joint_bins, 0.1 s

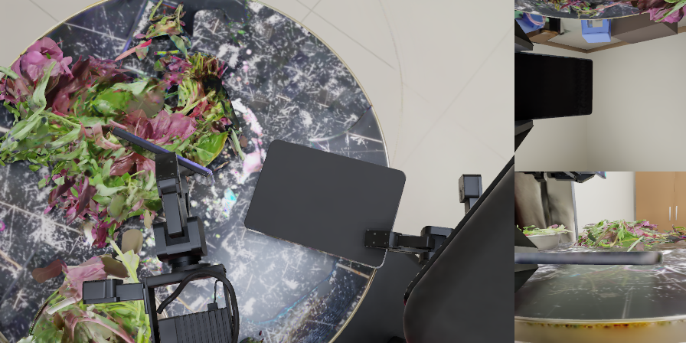R joints 28 -43 67 -98 -113 -35 44, 113 -99 46, 81 56 -19, -17 -8 -98, 9. L joints 24 19 -14 -120 100 17 0, 392 55 247, 80 -60 0, 0 0 100, 67. Camera 200 96 898, 16 -17 -97, -73 -68 0

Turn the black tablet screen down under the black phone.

128 127 128 127 128 128 127 0 128 128 128 128 128 128 128 62
